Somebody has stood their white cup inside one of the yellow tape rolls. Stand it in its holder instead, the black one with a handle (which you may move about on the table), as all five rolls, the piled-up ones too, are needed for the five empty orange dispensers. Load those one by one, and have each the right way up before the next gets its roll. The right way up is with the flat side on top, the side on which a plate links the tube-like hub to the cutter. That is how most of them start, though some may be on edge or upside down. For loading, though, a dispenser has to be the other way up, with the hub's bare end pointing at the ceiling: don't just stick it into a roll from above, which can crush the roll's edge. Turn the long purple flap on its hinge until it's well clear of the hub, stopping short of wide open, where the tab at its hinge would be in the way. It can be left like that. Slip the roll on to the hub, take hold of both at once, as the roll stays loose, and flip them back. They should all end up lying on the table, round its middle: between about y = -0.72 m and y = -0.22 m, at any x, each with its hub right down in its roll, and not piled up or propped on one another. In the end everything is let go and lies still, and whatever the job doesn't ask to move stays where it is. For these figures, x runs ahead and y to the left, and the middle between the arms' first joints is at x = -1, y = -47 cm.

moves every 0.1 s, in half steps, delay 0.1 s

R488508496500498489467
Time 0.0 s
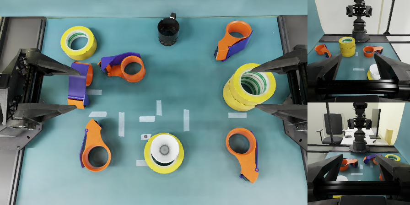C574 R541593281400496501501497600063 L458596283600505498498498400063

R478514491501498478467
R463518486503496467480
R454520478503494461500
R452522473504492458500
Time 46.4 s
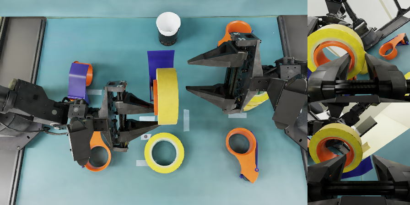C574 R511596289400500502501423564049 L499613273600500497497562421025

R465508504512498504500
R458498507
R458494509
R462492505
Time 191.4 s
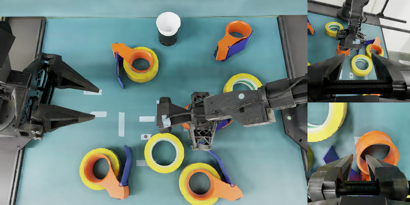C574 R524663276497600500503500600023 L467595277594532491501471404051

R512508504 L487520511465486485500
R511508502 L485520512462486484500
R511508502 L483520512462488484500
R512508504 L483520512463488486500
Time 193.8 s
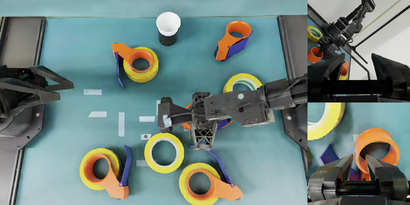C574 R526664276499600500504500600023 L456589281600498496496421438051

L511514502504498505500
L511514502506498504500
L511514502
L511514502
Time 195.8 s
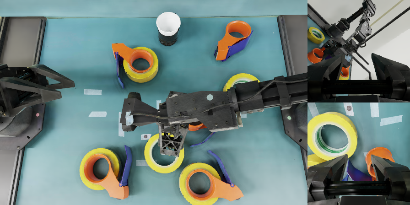C574 R506651272501600500518500598044 L456589282600498498497423437051

R475504484499500504500 L508512499
R477500485 L508512499
R483502487 L508512499
R487502488 L508512499
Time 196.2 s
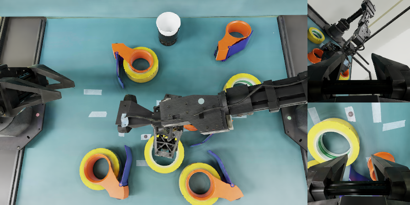C574 R503654271501600500519500598044 L456589282600498498497422437051

R488504490 L508512499
R492502490 L508512499
R494498489 L508512499
R496496489 L508512499
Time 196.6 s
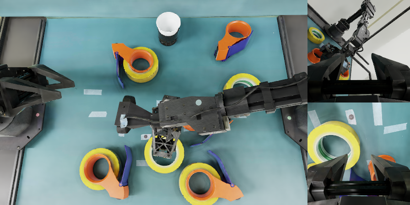C574 R502655271500600500519500598044 L456589282600498498497422437051

R497496491 L508512499
R496494489 L508512499
R497494491 L508512499
R497494491 L508512499
R497494491 L508512499
R497494491 L508512499
R497492491 L508512499
R497494491 L506508500
R496494495 L504504499
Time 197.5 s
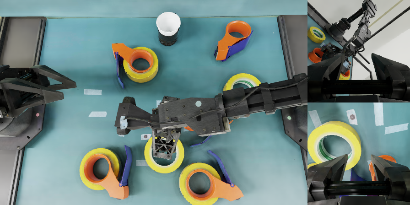C574 R502655270500600500518500598044 L457590282600500498498423436051

R497494497
R496494499
R496494499
R496494499
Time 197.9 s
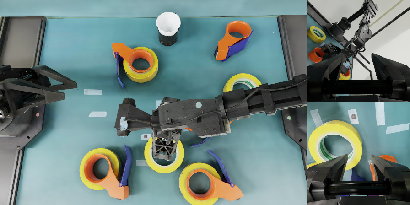C574 R502655270500600500518500598044 L457590282600500498498423437051

R496494499
R496494499
R496494499
R497494499
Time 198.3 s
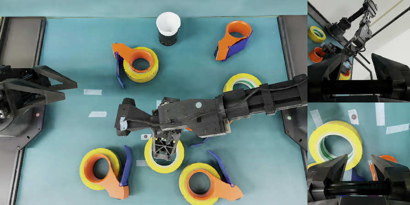C574 R502655270500600500518500598044 L457591282600500498498423437051

hold
R498496501
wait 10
R503518497
R506538494
R509550495
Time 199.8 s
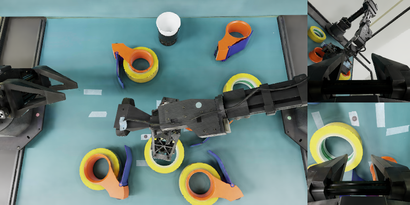C574 R501655269498600500518501598044 L457591282600500498499423436051

R511558496
R512556498502502493500
R512550498502502493500
R512538498500500494460
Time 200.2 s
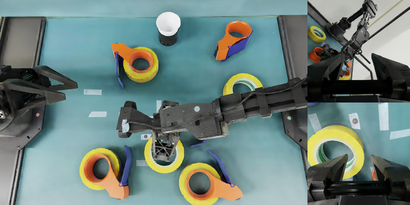C574 R501661269497600500518501598044 L457591282600500498499423436051

R512528498501500496460
R513522500500500494470
R512520498500500494481
R513520500500500494481
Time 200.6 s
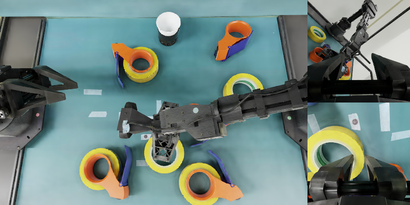C574 R501663269497600500519501598020 L457591282600500498499423436051

R513520500500500494481
R513502500500500494490
R513484500500500494490
R511450500
R502416499
R506394517497502503490
R517392534493504505490
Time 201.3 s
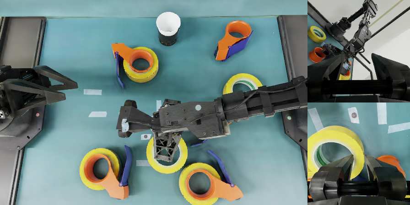C574 R504652269501600500519500598020 L457591282600500498499423436051

R530418553489508504490
R538446569489512504490
R547468572488512502490
R556486567485512501490
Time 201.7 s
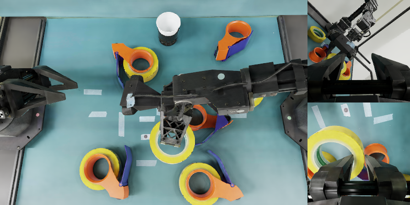C574 R508641277497600494523506597020 L457591282600500498499423436051

R560498566485512501490
R561504563485514499490
R543506542489510500490
R543516537487510500490
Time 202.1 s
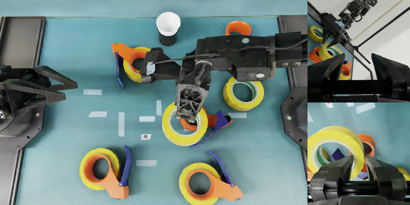C574 R517639289496599487529514595020 L457591282600500498499423436051

R548524532487510500490
R548526534487510498490
R535520528491510499490
R528524520493508498490
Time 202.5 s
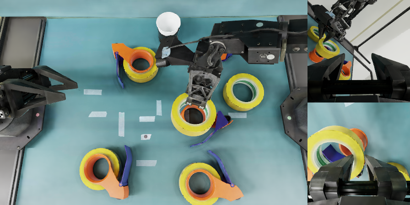C574 R524642295494598481534520592020 L457591282600500498499423436051

R525526510493504498490
R523528511493504498490
R520524510493504498490
R518522508495504498490
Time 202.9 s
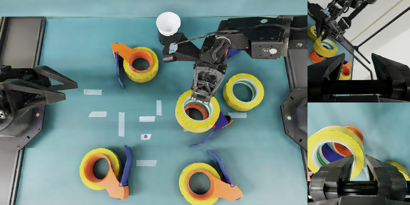C574 R527645297493598479536522590020 L457591282600500498499423436051

R514518503
R509520501
R506520500
R506526500
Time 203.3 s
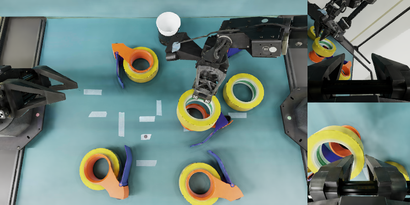C574 R528647298493597478538523590020 L457591282600500498499423436051

R506524500
R508522499
R510520498496502495490
R510518498496500495490
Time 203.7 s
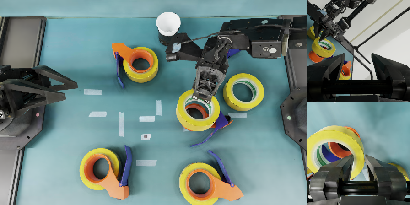C574 R528648298492597479538523590020 L457591282600500498499423436051

R509518501496500495490
R509516501496500495490
R508516499496502495490
R508516499496502495490
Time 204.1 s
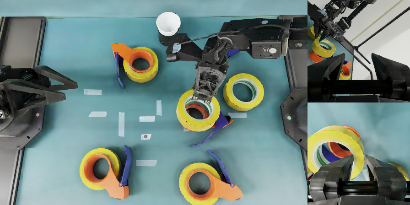C574 R528648298491597478537523590020 L457591282600500498499423436051

R508516499496502495490
R508516499496502495490
R509516501496502495490
R509516501496502495490
R508516499496500495490
R508516499496500495490
R508516499
R510532503494502496490
R510548505493502498490
R510544505492502496490
R510538503494502496490
R511536500496502495490
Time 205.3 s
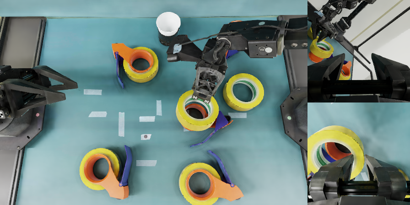C574 R528652298490597477537525589020 L457591282600500498499423436051

R509536497496502495490
R511536494496500495490
R509530490496500495490
R509528488496500495490
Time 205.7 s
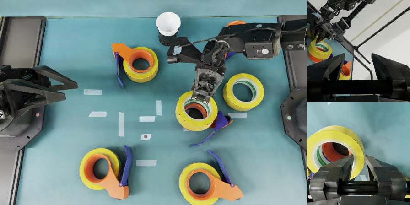C574 R528655299490597477538526589020 L457591282600500498499423436051

R507524485500500494490
R506520481505500492490
R506518481513498489490
R507514485519498489490
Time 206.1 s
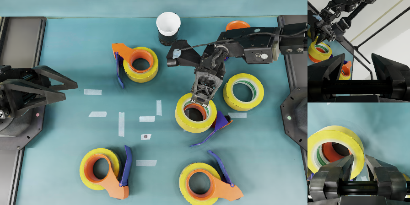C574 R528656297491597480539522589020 L457591282600500498498423436051

R506510487524498489490
R505506490526498490490
R504506492521496493490
R504508492514496493490
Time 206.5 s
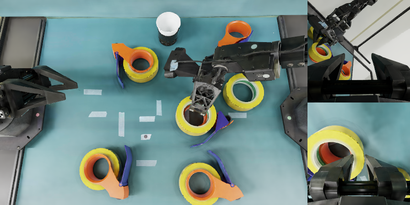C574 R528657295496600494540507592020 L457591282600500498498423436051

R503508497507498495490
R502506499
R502506499
R502508499
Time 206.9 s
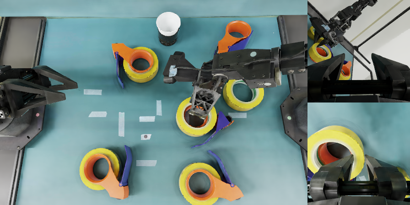C574 R529657295497600498538503592020 L457591282600500498498423436051

R502506499
R504508499
R502506499
R502506499
R502506499
R504508499
R502506499
R502506499
R502506499
R502506499
R502506499
R502506499501500497531
R502506499501500497531
R501506497499500498524
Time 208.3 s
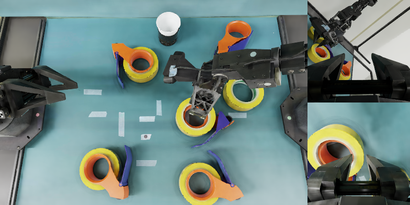C574 R529657295497600498539502592035 L457591282600500498498423436051

R501506497499500498506
R501506497
R501506497
R501506497
R501522496502492495500
R499536492504484492500
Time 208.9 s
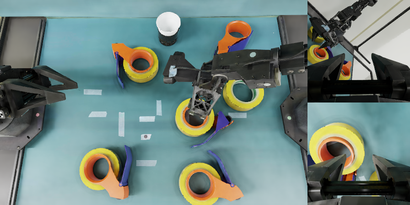C574 R529657295498600499538502592050 L457591282600500498498423436051

R500540494504486494500
R499538496503488497500
R500532500502494499500
R506530500
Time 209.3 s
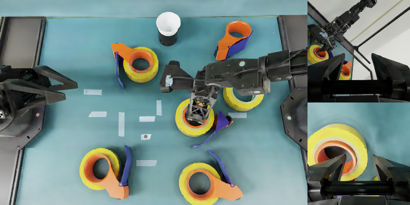C574 R528663294500600501533499595050 L457591282600500498498423436051

R510520498501496497460
R511512500501498496460
R510508498499498496464
R510508498499498496475
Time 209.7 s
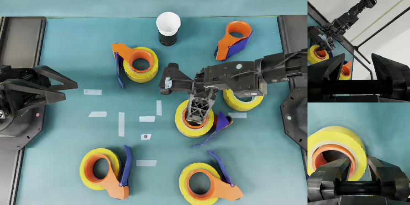C574 R527665294500600501532499595026 L457591282600500498498423436051

R510508498499498496475
R510508498499498496475
R510490498
R508472499
R501444504502502512490
